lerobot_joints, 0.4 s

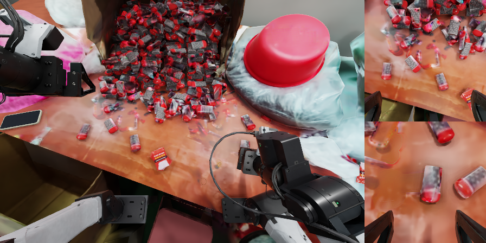R joints 18 31 29 -58 15 22, 163 -224 101, 52 -11 -85, -15 -99 3, 68. L joints 12 77 97 -84 6 11, 273 270 305, 45 -1 -89, -2 -100 0, 98. Camera 54 1 555, 45 1 -89, 0 -100 0
{"right_j1.pos": 17.8, "right_j2.pos": 31.3, "right_j3.pos": 28.7, "right_j4.pos": -58.4, "right_j5.pos": 15.4, "right_j6.pos": 22.0, "right_grip.pos": 70, "left_j1.pos": 11.7, "left_j2.pos": 77.0, "left_j3.pos": 97.3, "left_j4.pos": -84.2, "left_j5.pos": 5.7, "left_j6.pos": 11.4, "left_grip.pos": 100}

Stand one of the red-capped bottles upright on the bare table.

{"right_j1.pos": 22.7, "right_j2.pos": 25.9, "right_j3.pos": 16.8, "right_j4.pos": -50.8, "right_j5.pos": 23.1, "right_j6.pos": 33.9, "right_grip.pos": 69, "left_j1.pos": 11.7, "left_j2.pos": 77.0, "left_j3.pos": 97.3, "left_j4.pos": -84.2, "left_j5.pos": 5.7, "left_j6.pos": 11.4, "left_grip.pos": 100}
